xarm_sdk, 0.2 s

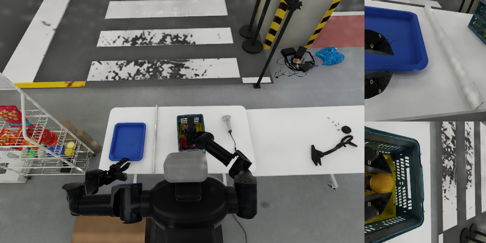R 594 -45 172, 72 -3 -69, -5 -100 0, 34. L 369 425 69, 66 -37 -66, -71 1 -71, 29. Camera -107 9 1489, 49 0 -87, -4 -100 -2
right.set_servo_cartesian([593.7, -44.8, 172.0, -179.7, -46.2, -2.9])
right.set_gripper_position(304)
left.set_servo_cartesian([368.9, 424.8, 69.3, -133.0, -14.4, -106.1])
left.set_gripper_position(259)

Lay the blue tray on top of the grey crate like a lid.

right.set_servo_cartesian([593.7, -45.1, 171.9, -179.7, -46.2, -2.9])
right.set_gripper_position(132)
left.set_servo_cartesian([362.9, 440.5, 55.4, -132.5, -12.4, -105.8])
